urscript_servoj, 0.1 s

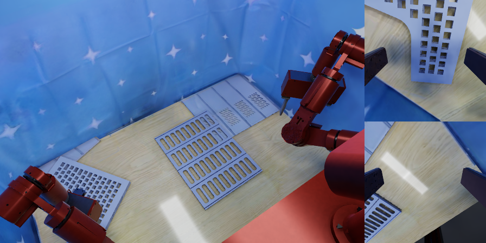R joints 148 -104 -55 -114 -69 141 -28, 320 -416 139, 1 0 -100, -70 -71 -1, 94. L joints 41 101 68 93 31 -131 -103, 401 351 75, 5 1 -100, -74 -67 -4, 94. Camera 43 229 852, 51 -32 -79, -53 -85 0
servoj([2.5812, -1.8196, -0.9638, -1.9852, -1.1966, 2.4594, -0.4967]) # right
rq_move(0) # right
servoj([0.7085, 1.7585, 1.1923, 1.6220, 0.5471, -2.2900, -1.7890]) # left
rq_move(1) # left

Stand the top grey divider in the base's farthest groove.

servoj([0.7613, 1.7563, 1.1946, 1.6054, 0.5310, -2.2819, -1.7338]) # left
